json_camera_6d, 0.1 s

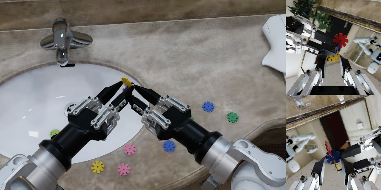R -20 -6 796, -77 -56 32, -59 41 -69, 34. L -36 -14 779, 64 -66 39, -70 -31 64, 31. Camera 963, 0 -52 -85
{"right": {"position": [-0.020, -0.006, 0.796], "rotation": [-0.258, 0.719, 0.646, -0.589, 0.413, -0.695], "gripper": 0.034}, "left": {"position": [-0.036, -0.014, 0.779], "rotation": [0.300, 0.684, 0.665, -0.704, -0.312, 0.638], "gripper": 0.031}}

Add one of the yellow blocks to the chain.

{"right": {"position": [-0.018, 0.003, 0.805], "rotation": [-0.246, 0.731, 0.636, -0.595, 0.405, -0.695], "gripper": 0.044}, "left": {"position": [-0.036, -0.011, 0.784], "rotation": [0.295, 0.691, 0.660, -0.705, -0.309, 0.639], "gripper": 0.018}}
